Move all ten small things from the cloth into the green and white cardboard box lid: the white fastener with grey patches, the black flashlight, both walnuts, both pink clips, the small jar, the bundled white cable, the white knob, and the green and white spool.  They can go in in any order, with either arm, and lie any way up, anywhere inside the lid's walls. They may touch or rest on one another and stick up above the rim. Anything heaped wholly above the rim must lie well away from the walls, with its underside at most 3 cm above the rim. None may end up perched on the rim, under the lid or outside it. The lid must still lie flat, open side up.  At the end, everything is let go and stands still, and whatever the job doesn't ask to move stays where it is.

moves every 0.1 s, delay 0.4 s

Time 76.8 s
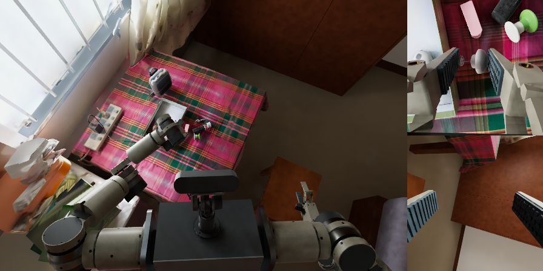C570 R612793296497538592498408538077e664734195 L472801363513597520584500446032e420744303

hold
hold
hold
L484504513502496498490e487508501
L444511541506485494490e460520503
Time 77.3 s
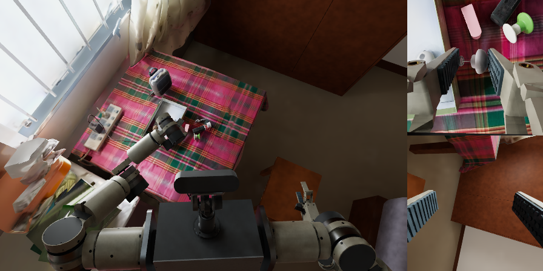C570 R612793296497538592498408538077e664734195 L472799363513597520584500446032e420744302

L410512557509478493490e441526501
L420507544508482496490e452519498
L463502518504492499490e480507498
L493501503
hold
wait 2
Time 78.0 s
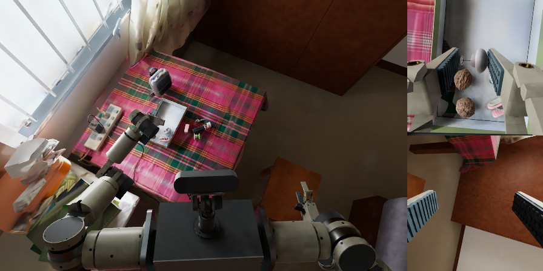C570 R612793296497538592498408538077e664734195 L442803381514593535595498468032e403752302

hold
L500504500
L500507500
L499508500
L499508500
L500507500
L500506500e507504496
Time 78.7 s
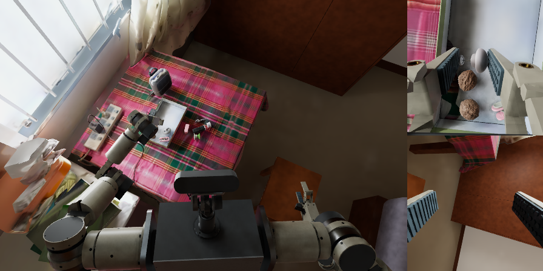C570 R612793296497538592498408538077e664734195 L441804382513593535595498469032e402753301

L500505500e508504496
L501505499
L500505499
L500504500
L500504500
